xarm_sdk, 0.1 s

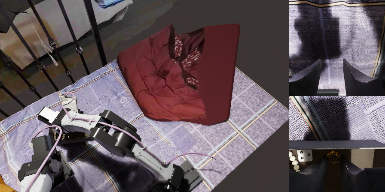R 467 -15 24, 47 -28 -84, -49 -87 2, 22. L 263 118 114, 26 0 -96, -1 -100 0, 36. Camera -37 -30 958, 41 -31 -86, -60 -80 0
right.set_servo_cartesian([466.9, -14.7, 23.7, 178.5, -33.1, -28.5])
right.set_gripper_position(214)
left.set_servo_cartesian([263.0, 117.9, 113.7, 180.0, -15.2, -0.5])
left.set_gripper_position(355)

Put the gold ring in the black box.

right.set_servo_cartesian([469.8, -21.3, 25.7, 177.9, -34.4, -29.1])
right.set_gripper_position(324)
left.set_servo_cartesian([262.8, 117.9, 113.7, 180.0, -15.2, -0.5])
left.set_gripper_position(362)
